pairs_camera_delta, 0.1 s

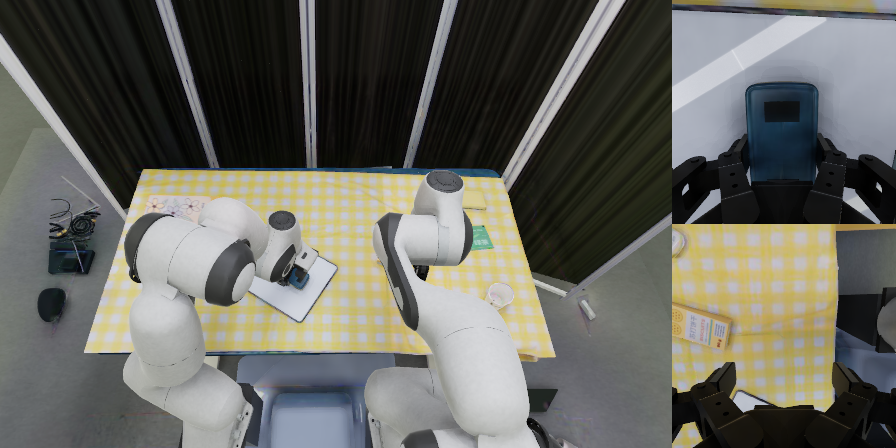R 200 100 1049, -1 55 83, -5 83 -55, 85. L -143 162 1326, -2 53 85, -48 74 -47, 52. Camera 1243, 2 -53 -85

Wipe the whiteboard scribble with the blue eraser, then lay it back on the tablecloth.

L: position x=+5 y=-15 z=-10 rotation rx=-0.1 ry=-0.1 rz=+0.0 grip=-40
